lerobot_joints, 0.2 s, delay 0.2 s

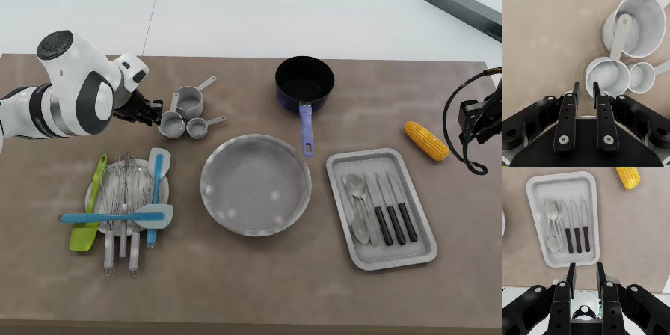R joints 12 -21 -8 -120 -4 100 2, 450 -385 314, 0 0 -100, 7 -100 0, 27. L joints -4 16 -11 -118 -11 149 -3, 638 274 65, 21 -20 -96, 1 -98 20, 23. Camera 143 -4 790, 45 1 -89, 3 -100 0
{"right_j1.pos": 11.9, "right_j2.pos": -20.8, "right_j3.pos": -8.4, "right_j4.pos": -119.9, "right_j5.pos": -3.6, "right_j6.pos": 99.7, "right_j7.pos": 1.7, "right_grip.pos": 31, "left_j1.pos": -3.6, "left_j2.pos": 15.8, "left_j3.pos": -10.7, "left_j4.pos": -117.7, "left_j5.pos": -11.3, "left_j6.pos": 148.6, "left_j7.pos": -3.0, "left_grip.pos": 26}

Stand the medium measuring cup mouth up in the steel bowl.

{"right_j1.pos": 11.9, "right_j2.pos": -20.8, "right_j3.pos": -8.4, "right_j4.pos": -119.9, "right_j5.pos": -3.6, "right_j6.pos": 99.7, "right_j7.pos": 1.7, "right_grip.pos": 31, "left_j1.pos": -4.0, "left_j2.pos": 20.0, "left_j3.pos": -10.8, "left_j4.pos": -115.8, "left_j5.pos": -10.5, "left_j6.pos": 151.0, "left_j7.pos": -3.6, "left_grip.pos": 26}
